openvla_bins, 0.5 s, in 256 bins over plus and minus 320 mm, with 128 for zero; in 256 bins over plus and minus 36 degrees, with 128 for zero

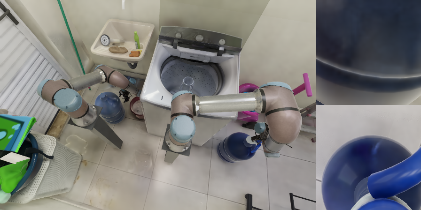R 798 279 1217, 0 45 90, -100 8 -4, 87. L -428 -65 1808, -51 63 59, -67 -72 18, 87. Camera 1788, 0 -45 -89

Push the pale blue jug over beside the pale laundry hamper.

128 114 103 128 128 128 255 125 131 128 128 128 128 254
